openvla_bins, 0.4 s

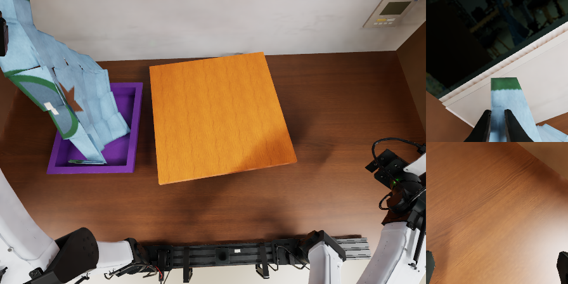R 480 66 593, 50 -29 81, 75 62 -24, 95. L -367 -234 360, -15 -86 49, 82 17 55, 12. Camera 794, 0 -36 -93

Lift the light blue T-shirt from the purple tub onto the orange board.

128 128 128 128 128 128 255 134 114 102 140 96 132 0
